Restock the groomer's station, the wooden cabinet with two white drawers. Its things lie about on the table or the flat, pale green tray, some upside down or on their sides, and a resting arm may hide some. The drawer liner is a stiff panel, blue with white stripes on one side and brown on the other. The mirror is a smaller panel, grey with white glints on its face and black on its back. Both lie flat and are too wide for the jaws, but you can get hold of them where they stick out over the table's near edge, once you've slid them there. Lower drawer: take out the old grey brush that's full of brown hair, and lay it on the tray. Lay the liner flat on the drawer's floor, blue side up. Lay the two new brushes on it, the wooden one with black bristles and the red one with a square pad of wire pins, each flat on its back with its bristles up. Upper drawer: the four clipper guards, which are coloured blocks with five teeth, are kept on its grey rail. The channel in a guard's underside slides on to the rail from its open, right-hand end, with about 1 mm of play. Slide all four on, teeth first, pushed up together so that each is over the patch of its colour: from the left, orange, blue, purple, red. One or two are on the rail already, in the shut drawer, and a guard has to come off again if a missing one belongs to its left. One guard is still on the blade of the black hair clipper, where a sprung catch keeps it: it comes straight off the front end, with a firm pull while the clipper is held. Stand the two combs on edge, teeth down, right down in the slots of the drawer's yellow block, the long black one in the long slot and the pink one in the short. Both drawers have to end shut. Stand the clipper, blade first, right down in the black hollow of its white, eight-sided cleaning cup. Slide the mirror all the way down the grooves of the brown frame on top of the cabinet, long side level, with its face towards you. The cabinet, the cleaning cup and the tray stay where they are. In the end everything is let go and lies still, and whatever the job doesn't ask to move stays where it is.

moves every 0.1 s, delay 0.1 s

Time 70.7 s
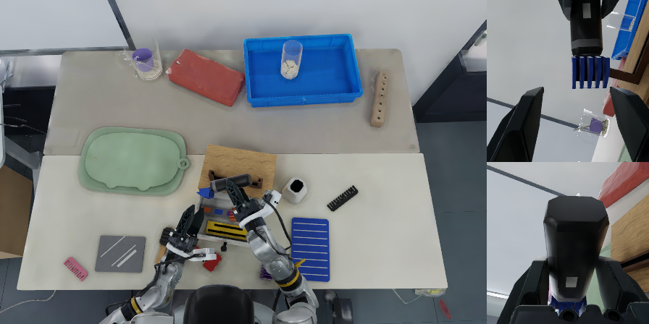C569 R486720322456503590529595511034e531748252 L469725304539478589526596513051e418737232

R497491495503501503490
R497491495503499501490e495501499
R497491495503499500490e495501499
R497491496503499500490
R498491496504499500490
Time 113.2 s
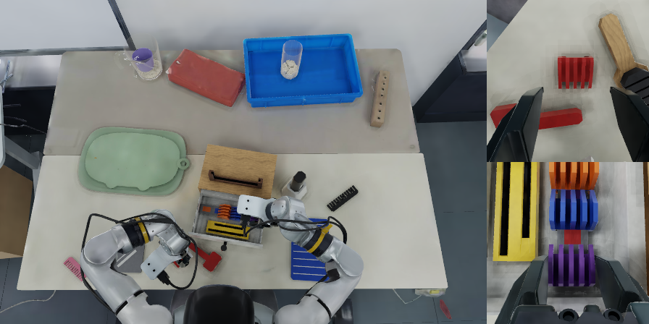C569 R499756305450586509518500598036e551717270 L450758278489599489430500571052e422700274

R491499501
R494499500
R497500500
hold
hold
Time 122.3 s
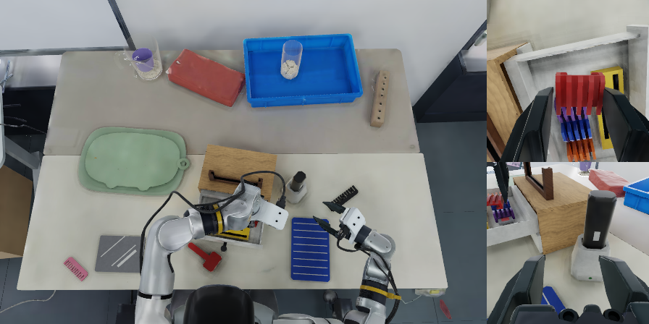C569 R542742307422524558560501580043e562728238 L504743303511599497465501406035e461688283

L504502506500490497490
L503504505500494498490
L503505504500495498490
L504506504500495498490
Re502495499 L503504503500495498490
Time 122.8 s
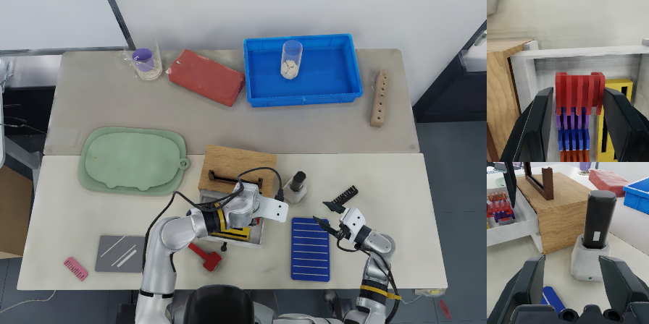C569 R542742307422524558560501580043e562728238 L505745305514599498478501403036e462690283

Re502495499 L503502502500497499490
L502499502
L502498502
L502498502
L502498502
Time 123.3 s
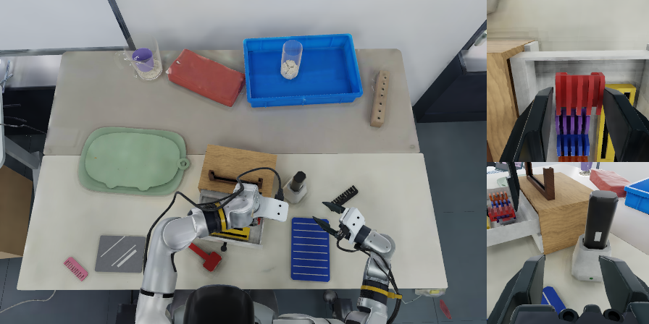C569 R542742307422524557559501581043e562727238 L505747305515599498480501402036e462691283

L502499502
L501499501
hold
hold
hold
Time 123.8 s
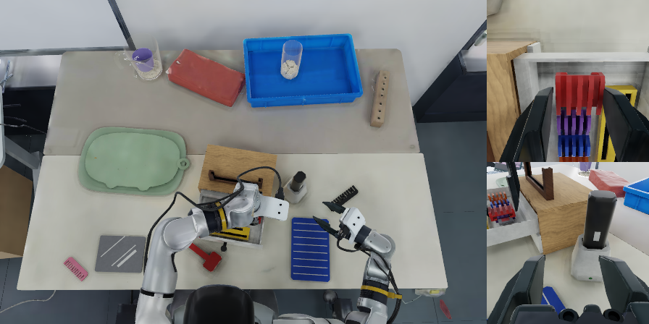C569 R542742307422524558560501580043e562727237 L506746305515599498481501402036e462692283

R503503502498508499500 L500505501500499499490
R506506505497515499500 L501510501
R507506506497519500500 L501514502
R507503509498520500500 L501515502
R507504509497521501500 L500515502
R507504508497521500500 L499515503
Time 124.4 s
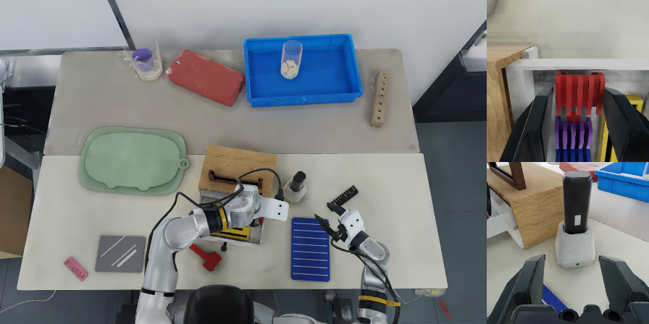C569 R545746309438529573577504564043e562727232 L506751305517598497482500402036e462694284

R507505508497522500500 L497511503
R507505507497522500500 L495508503
R507506507497521500500 L495504502
R508506506497521500500 L495503502
R508508506497521500500 L496502502
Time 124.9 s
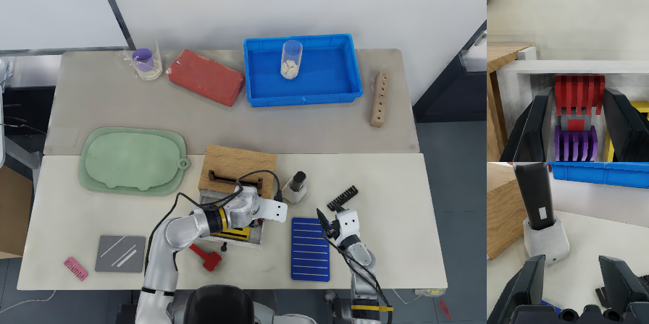C569 R548749313465533588594507535043e561728228 L506754305517598497482500402036e462697284

R508509505496521500500 L497502502
R507509505496521500500 L497502502
R505510504496521500500 L497502502
R506510504496521500500 L498501501
R506511503496521500500
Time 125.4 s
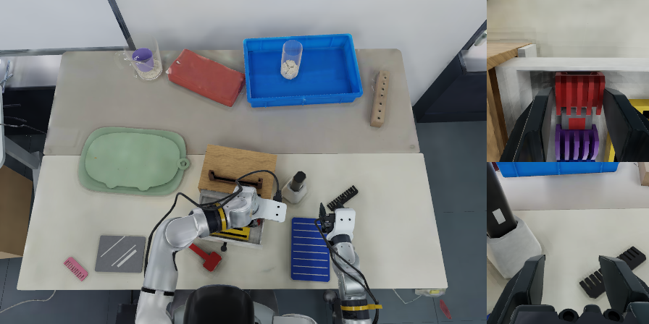C569 R553752316495538592600508502043e558733228 L505754306517599498482501402036e462697284

R506511503495520499500
R505510502496520499500
R504510502496520499500
R504510501496521500500
R504509501496521499500
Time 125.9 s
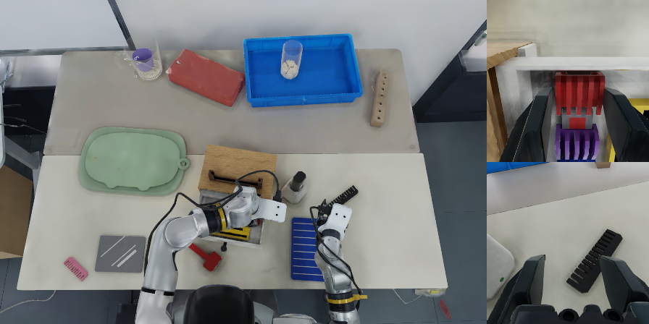C569 R556756319525543587595507469043e552740234 L505754306516599498482501402036e462697284

R504510501496521499500
R504510500495521499500
R505508500496521498500
R505506500496520498500
R504505500496521497500
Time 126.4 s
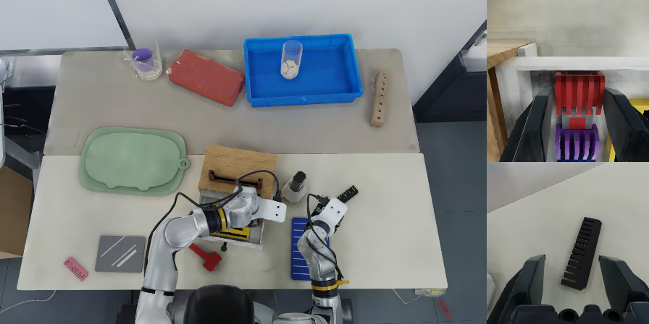C569 R558760320548547574581506442043e545745241 L505754306516599498482501402036e462697284

R503505501497521498500
R502505501497521498500
R501502501498513497500
R499499501499505497500
R498497501
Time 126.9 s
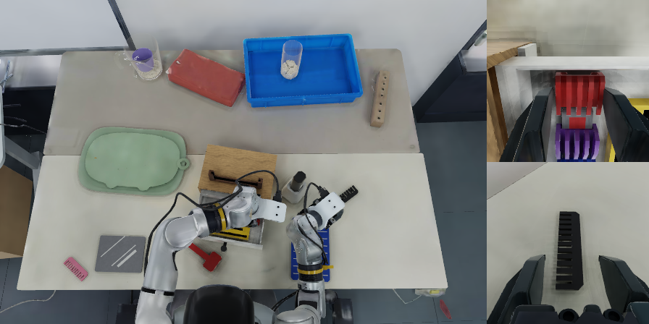C569 R561763320569551552560502420043e537747250 L505754306516599498482501402036e462697284

R496496503
R495496503
R495496503
R496497503
R497497502
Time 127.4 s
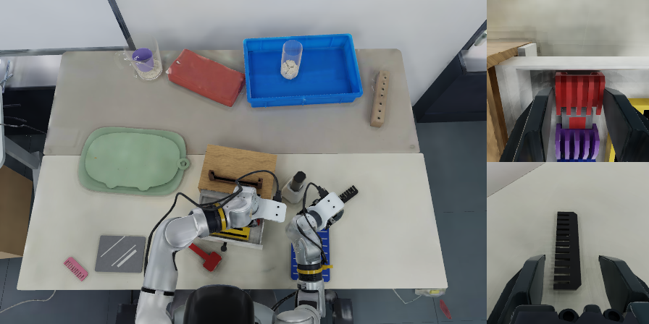C569 R561763320570550552559500420043e537747250 L505754306516599498482501402036e462697284

R498498502
R498499501
hold
hold
hold
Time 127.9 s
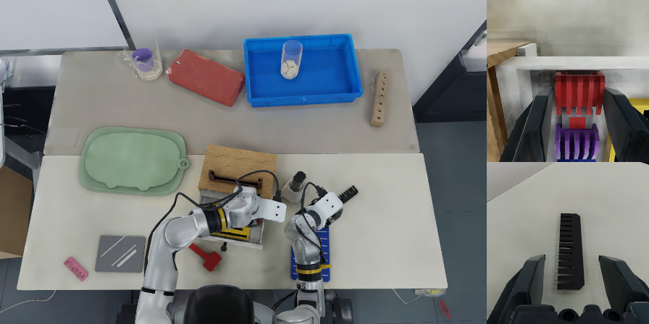C569 R561762320570549553560501420043e536747251 L505754306516599498482501402036e462697284

hold
L499500501499500499490
L498500502
L496500502
L495500502
L494500501
L493500501
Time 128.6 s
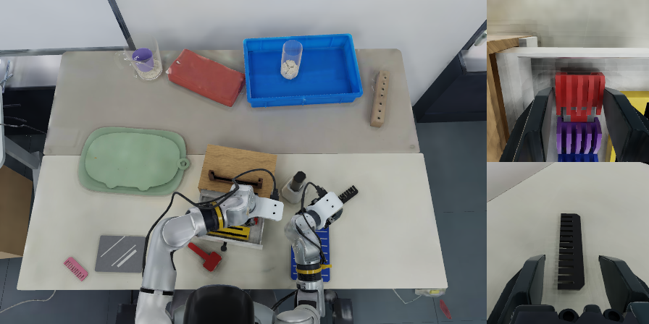C569 R561762320570549553560501420043e536747251 L503754307517599497482500402036e460697285

L495500501
hold
hold
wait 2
L499501500
L496501501
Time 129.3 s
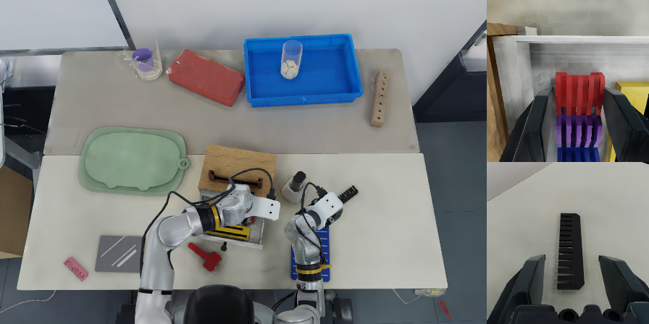C569 R561762320570549553560501420043e536747251 L502754307517599497482500402036e458696285

L493501501
L492501501
L492501501
L493501501
L492501501
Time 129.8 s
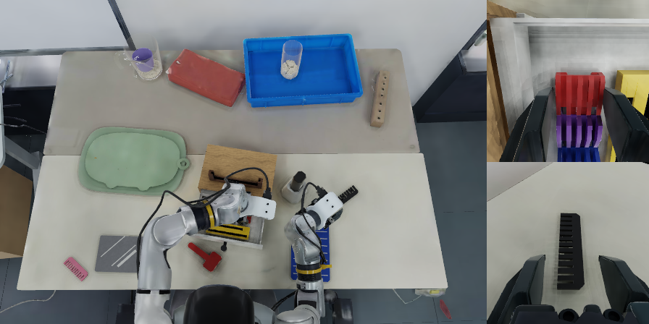C569 R561762320570549553560501420043e536747251 L499754307517598497482500402036e456696285

L492501501
L495502501
L498501500
hold
hold
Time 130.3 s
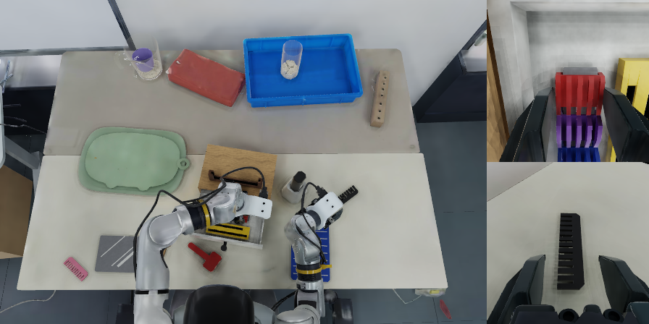C569 R561762320570549553560501420043e536747251 L497754308517598497482500402036e454696285

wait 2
R504509503 L500500500500500500514
R508517506 L500499500500500500507
R511524507 L500491500500500500505
R510522507 L500484500
R508517506 L501482500
R504509504 L503483498
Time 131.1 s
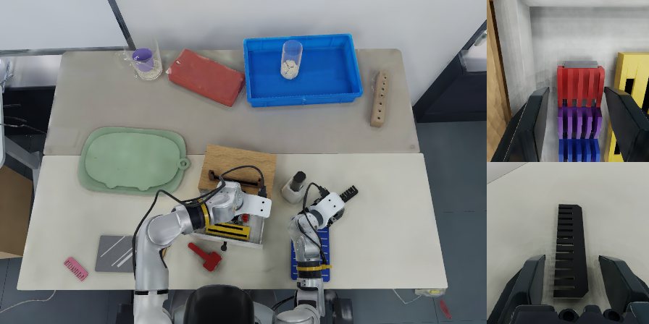C569 R564769322570549552560501420043e536747251 L496752308516599498482501402042e453694285

R502504502 L504484498
L503484498
L503486498
L503487498
L504487498
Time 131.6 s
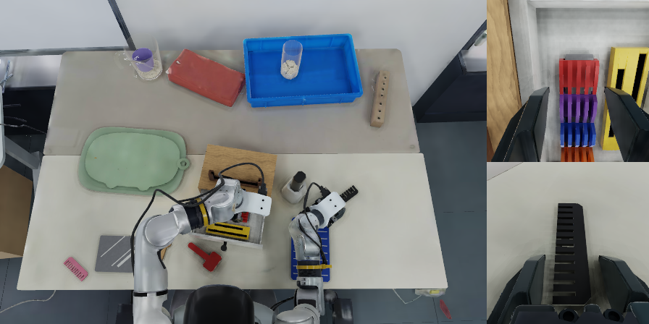C569 R565770323570548553560501420043e536747251 L496747308516599498482501402042e453691285

L504487498
L504489499
L504492499
L504494499
L504495499
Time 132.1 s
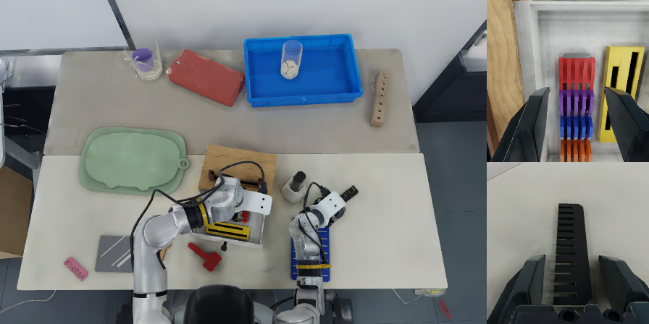C569 R565770323570548552560501420043e536747252 L496745308516599498482501402042e453689284

L504495499
L503497499
L501498500
hold
hold
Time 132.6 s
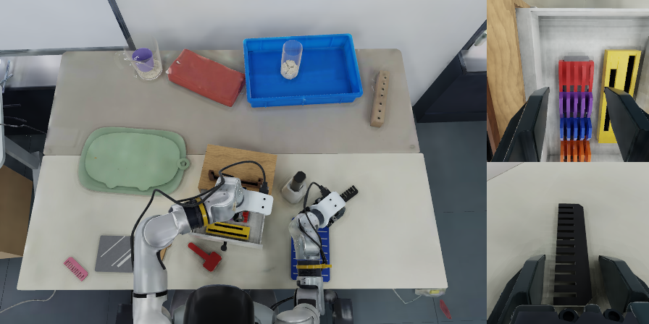C569 R565770323570548552560501420043e536747252 L497744308517599498482501402042e452689284

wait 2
R499501499500500500460 L493487501503497494478
R500501499500501500460 L486474501506495488478
R500501499500501500472 L487475499505496489488
R500499499500501500474 L492476493504499487500
R499497499499500500474 L490473495505499483500
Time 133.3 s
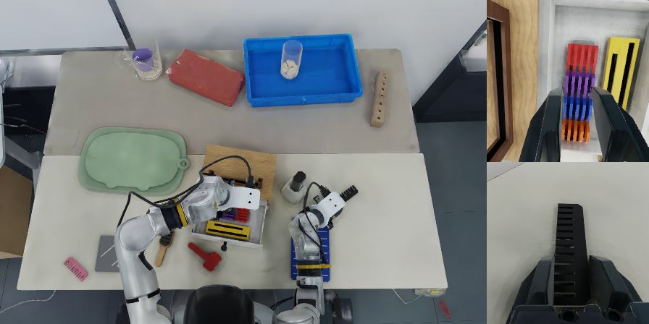C569 R565770323570548553559501420027e536747252 L491736309528596504489508401020e442686281

R498486499500499500474 L481463500507498479500
R498475500 L483460497506501478500
R496469500505497498490 L487460497506503482500
R495469501508495496490 L487462497505503486500
R492472501509492495490 L489464497504504489500
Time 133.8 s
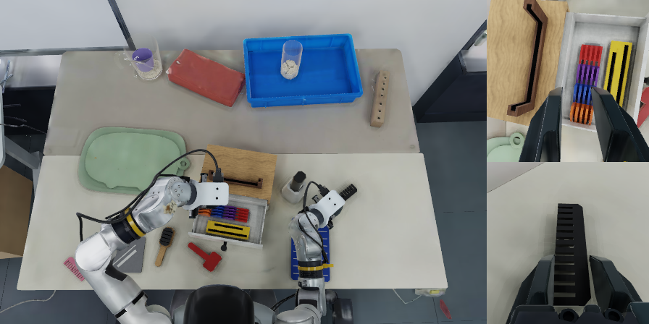C569 R563765322569548555562500422027e537747251 L481719310553583515498520402020e425684273

R494479502507494497490 L492475499503503492500
R490476501509492495490 L498488499501502496500
R485471499512488492490 L502498499
R480465496514485489490
R479461496515485487490
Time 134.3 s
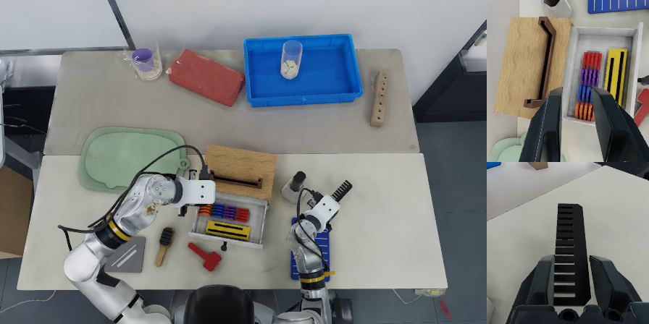C569 R558758321563538568573502432027e540747245 L478711310560578517497523403020e421683269

R478461495514485486490
R479463493513486484490
R479465491512486483490
R478467490511486483490
R478468490510487483490
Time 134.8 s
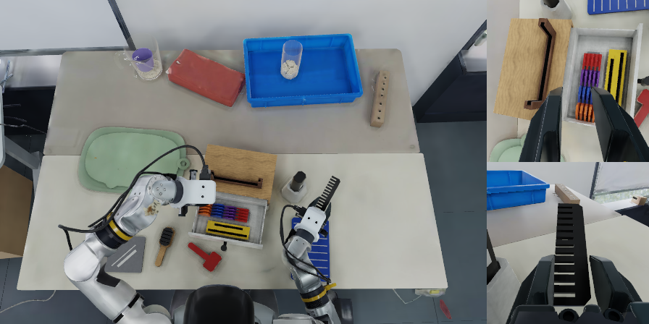C569 R548746317550515585586492450027e545745236 L479711310560578516497523403020e421683269

R478470490510487483490
R479472491509486483490
R479474490508486483490
R478476491508486483490
R478478492508487483490
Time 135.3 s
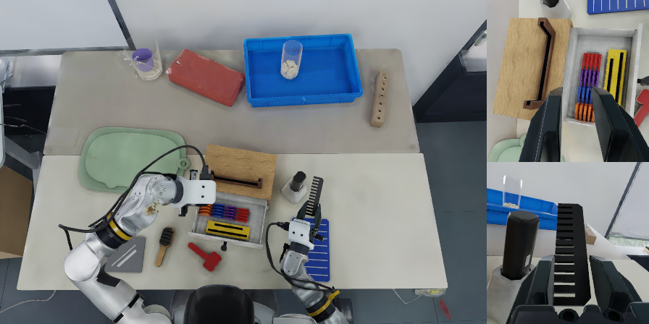C569 R538738313532497595591473469027e552740231 L479711310560578516497522403020e421684269

R479480493508487483490
R478481493507486483490
R478483494507486482490
R478484495507486482490
R478486496506486483490
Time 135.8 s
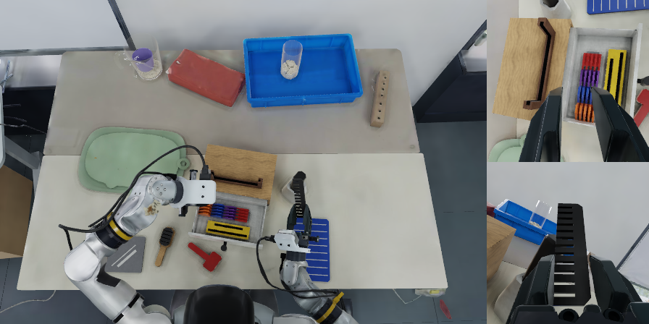C569 R529734310509486599586450485027e557734231 L479711310560578516497522403020e421684269

R477486496506485483490
R477487497507485483490
R477488498507485483490
R478490499507486483490
R478492500507486483490
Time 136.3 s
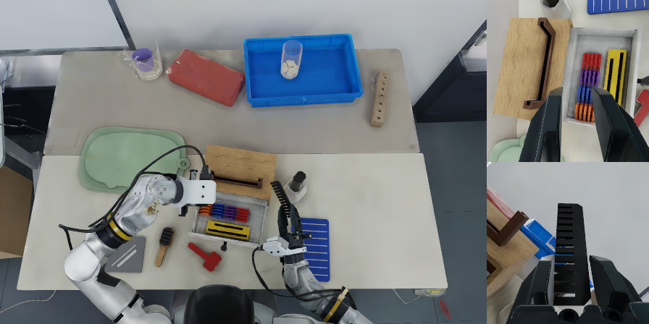C569 R520731309483482597572430500027e561729233 L479711310560578516497522403020e421684269

R478493501507485483490
R478494501507485483490
R478495501507485483490
R478495502508486483490
R478495502508486483490
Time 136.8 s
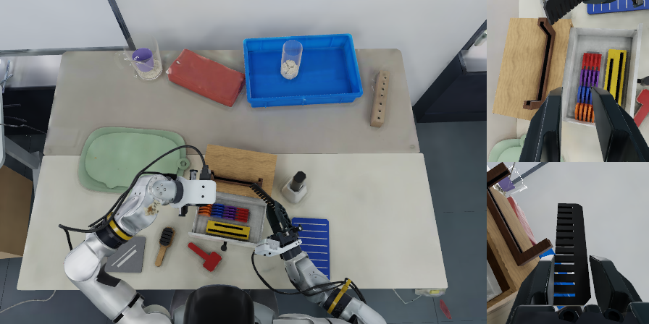C569 R510730310458482589551414507027e563725238 L479711310560578516497522403020e421684269

R479495502508486483490
R480495502509486483490
R480494502510486483490
R480494502510486483490
R481493501511487483490
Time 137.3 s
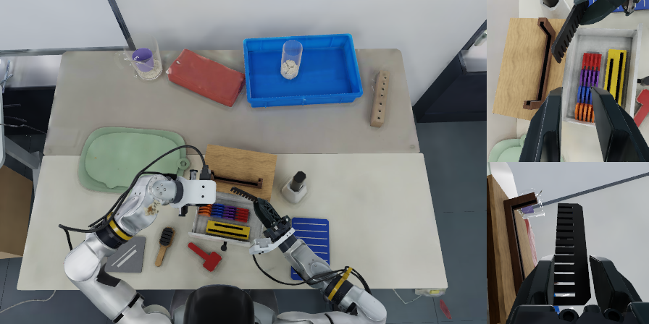C569 R501729311436486576527404506027e563723245 L479711310560578516497522403020e421684269

R482492501512488483490
R482491501512488483490
R484490500512489484490
R487490500510491486490
R490491500509493489490
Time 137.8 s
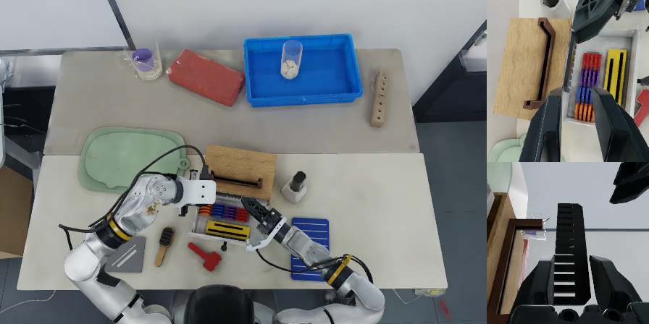C569 R493727312421494561503400494027e562720251 L479711310560578516497522403020e421684269

R495493501506496493490
R496493501506497495490
R495491500506497495490
R494489501508496494490
R494489501507496493490
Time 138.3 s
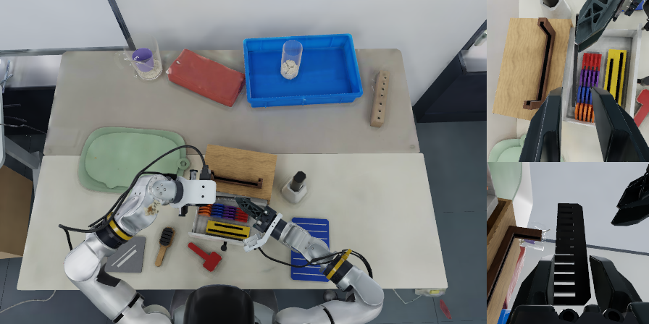C569 R490726311416499555492401487027e562719254 L479711310560578516497522403020e421684269

R494490501507496494490
R497491501505498496490
R500493501504499498490
R501493501
R501492501
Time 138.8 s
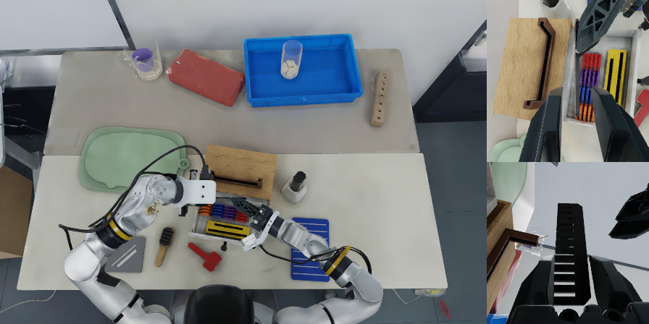C569 R488725311414503552486403482027e561718256 L479711310560578516497522403020e421684269

R502492502
R502492502
R502492502
R501494502
R500497501
